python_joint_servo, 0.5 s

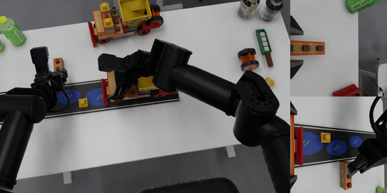R joints -63 -6 85 -53 -33 24 42, 522 114 109, 3 64 -77, 100 -4 1, 95. L joints -37 38 -44 -70 68 40 23, 611 298 70, 65 -1 -76, -2 -100 0, 45. Camera 140 51 1113, 30 -5 -95, -16 -99 0
right.servo_j([-1.108, -0.105, 1.478, -0.928, -0.578, 0.419, 0.739])
right.gripper.move(0.095)
left.servo_j([-0.651, 0.657, -0.760, -1.229, 1.181, 0.694, 0.408])
left.gripper.move(0.045)

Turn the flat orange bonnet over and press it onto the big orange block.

right.servo_j([-1.103, -0.098, 1.481, -0.910, -0.575, 0.408, 0.737])
right.gripper.move(0.054)
